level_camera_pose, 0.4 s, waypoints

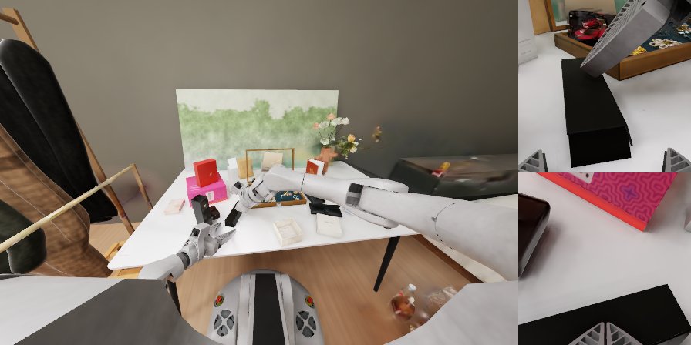R -117 524 623, -41 74 54, 58 -25 78, 0. L -159 559 513, 39 33 86, 90 3 -43, 82. Base. Camera 579, 0 44 90, 100 0 0
R471631406459574554558475578000 L460640378539533586590503457082 B500500500

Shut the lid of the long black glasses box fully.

L460639378540533586590502457084
